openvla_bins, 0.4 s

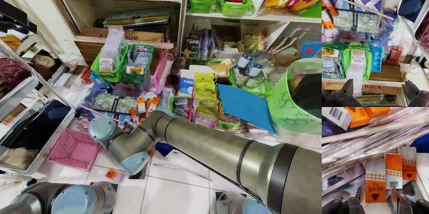R -156 207 663, 7 46 88, 82 48 -31, 50. L -409 -227 384, 6 -4 100, -100 -4 6, 87. Camera 750, -3 -51 -86

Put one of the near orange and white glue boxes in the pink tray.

128 133 140 128 128 128 145 128 128 128 128 128 128 254
